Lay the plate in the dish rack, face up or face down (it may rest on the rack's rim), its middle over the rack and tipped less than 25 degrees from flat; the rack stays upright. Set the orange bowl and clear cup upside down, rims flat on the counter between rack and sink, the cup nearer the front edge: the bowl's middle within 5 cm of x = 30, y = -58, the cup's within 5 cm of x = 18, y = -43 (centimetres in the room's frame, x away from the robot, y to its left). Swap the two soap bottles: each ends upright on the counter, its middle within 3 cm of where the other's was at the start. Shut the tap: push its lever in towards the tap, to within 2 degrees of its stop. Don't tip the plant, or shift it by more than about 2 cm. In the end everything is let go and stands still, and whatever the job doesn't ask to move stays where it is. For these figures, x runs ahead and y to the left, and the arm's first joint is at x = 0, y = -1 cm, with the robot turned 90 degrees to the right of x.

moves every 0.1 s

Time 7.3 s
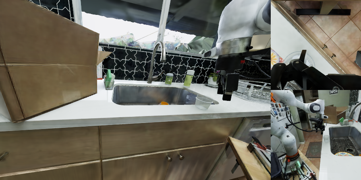C519 R597529332517598489445500417088e673431265

R496496509495494492500
R491493518491489484500
R486489527487484477500
R480487535486481472500
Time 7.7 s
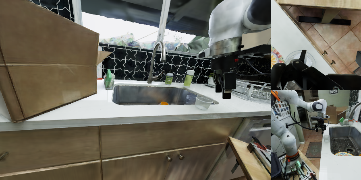C519 R597527335529594485452501412088e665429271

R476488539485480468500
R475489541486479466500
R473493539487479463500
R473496538488479462500
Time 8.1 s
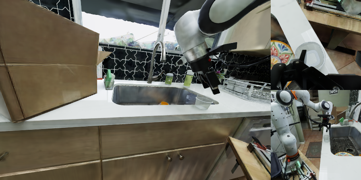C519 R593525344560578483471502404088e640432287

R472506532489481460500
R471514528490482459500
R473520522493485462500
R475523518495488465500
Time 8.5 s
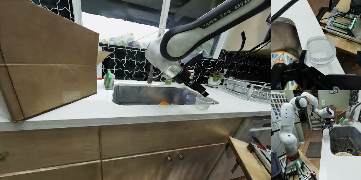C519 R587530350587548492490501401088e615444299

R477523514496490469500
R479521511497491471500
R483511509498495480500
R486503507499497488500
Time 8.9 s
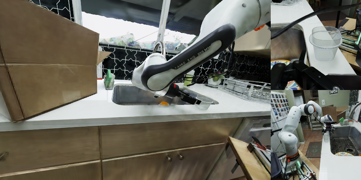C519 R584539352597524499499500400088e600459303

R489494506500499495500
R492488506
R494486505
R496487504
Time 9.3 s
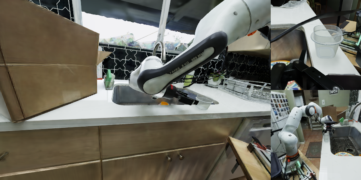C519 R582539352598521499499500400088e597462304

R498491503
R499496502
hold
hold
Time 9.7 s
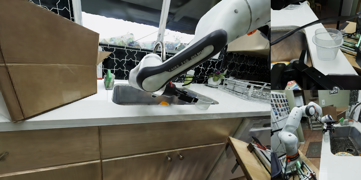C519 R581537353598521499499500400088e597462304

hold
hold
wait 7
R514505499
R527511498
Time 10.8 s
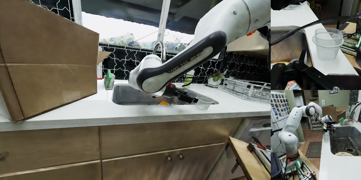C519 R582538353598520499499500400088e597462304

R538515497
R544517497
R545515497
R545513496502500503500
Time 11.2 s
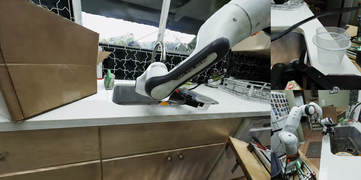C519 R592542354599517499499497400088e599460304

R533508496503500504500
R522504495503500504500
R512502495503499505500
R507501496503499505500
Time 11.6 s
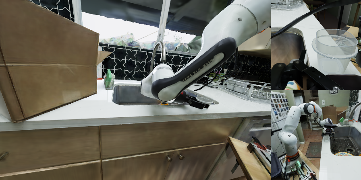C519 R597544353599517498499497400088e602457304

R505502497503499504500
R505502497503499504500
R504502497503500503500
R503501497502500502500
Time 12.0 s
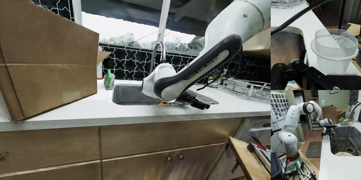C519 R598544353598519499499499400088e604455304

R502500498
R500501498
hold
hold
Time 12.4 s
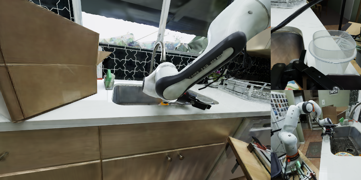C519 R599544352598520500500500400088e605454303

hold
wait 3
R498501500
R498501500
hold
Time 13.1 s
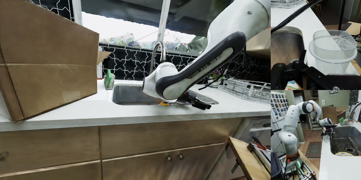C519 R599544352598520500499500400088e605454303

R498501500500500500460
R498501500500500500460
R499501500500500500460
R499501501500500500460
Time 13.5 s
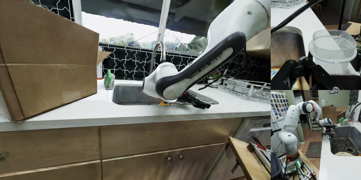C519 R599544352598520500500500400061e605454303

R499501501500500500460
R499501501500500500460
R499501501500500500460
R499501500500500500460
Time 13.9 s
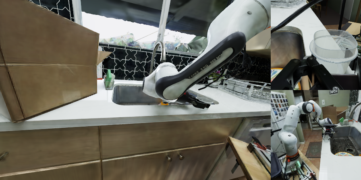C519 R599544352598521500500500400056e605454303

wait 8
R500485500
R500470500
R500456500
R502442499
R503449499
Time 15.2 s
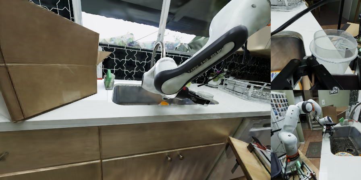C519 R597537353598521498498502400056e606452303

R505461499
R506474499
R507482499498498498490
R508485499498498497490
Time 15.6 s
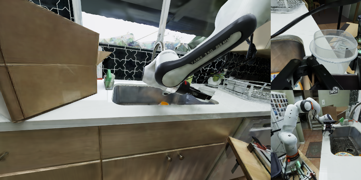C519 R597533353597523498498502400056e608450301

R508485499498498497490
R507487499498498498490
R506490499
R505493499
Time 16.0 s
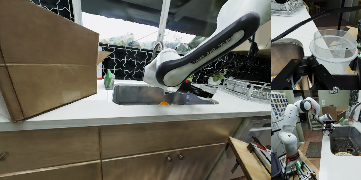C519 R598530352598520499499500400056e609449301

R504496500
R502499500
hold
R500502501
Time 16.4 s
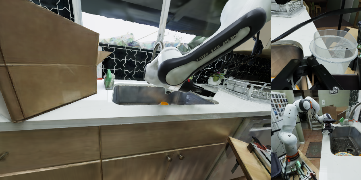C519 R599528352598520499499500400056e610448300

R499503501
R498503501
R498503501
R498503501
R498503501
R498503502
R498503502
R505495511516505500490
R513487521531510500490
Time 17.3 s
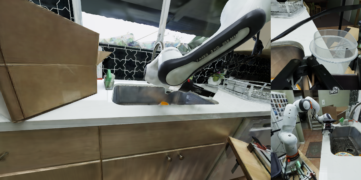C519 R600528353598520499498506400056e610448300

R519481529544514500490
R521477533550517501490
R522474532553517501490
R521473531555517500490
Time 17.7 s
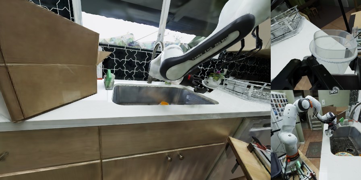C519 R607522364598521494484550415056e612447302

R524476528555517499490
R526480526555517497490
R532486523555516495490
R536491521555516493490
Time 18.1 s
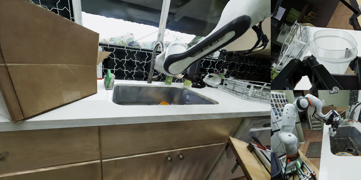C519 R615516372597522489476587457056e614446303

R541495518555515491490
R546499515555514490490
R549501513554513489490
R551502512554512488490
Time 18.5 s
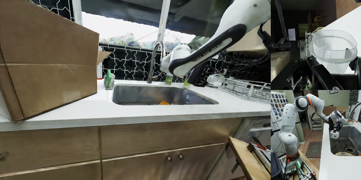C519 R628515379597518486484598511056e616445304

R551501512554511488490
R551501511554511488490
R551501511554510488490
R551502512554509488490
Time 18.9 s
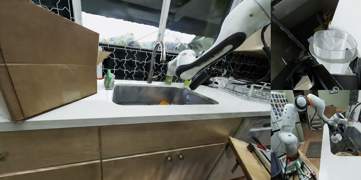C519 R643515384598513483500579561056e618445306

R551502512554509488490
R551503513554508487490
R550505512551508487490
R548508512548507487490
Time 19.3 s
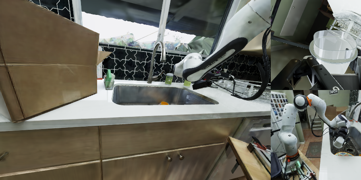C519 R658515389598510481514537592056e620445308

R543516509540505489490
R539523507533504490490
R531532502522503493490
R526538499514502495490
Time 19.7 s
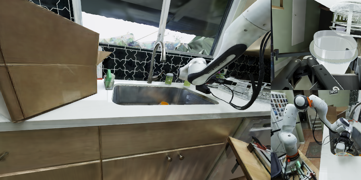C519 R670521391598508480520506598056e620446310

R520542498508501496490
R517544496505501498490
R513543496503501499490
R509541495502502500490
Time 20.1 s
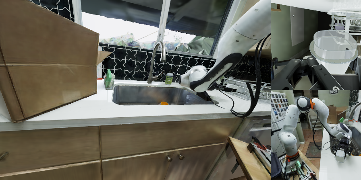C519 R675531392598506482518502598056e617450314

R505538494502503500490
R502536494502503501490
R500527494502503501490
R499519495502503501490
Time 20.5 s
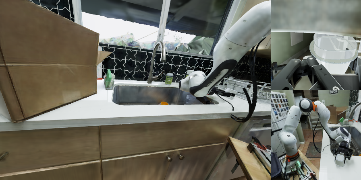C519 R676538391598505483517502598056e614454316

R499513495502504502490
R498511495502504502490
R498510495502504503490
R498510496502504503490
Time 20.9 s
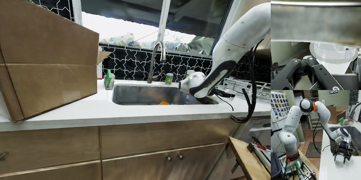C519 R676540391598505482518501598056e614454317

R499508497502503502490
R499504498
hold
hold
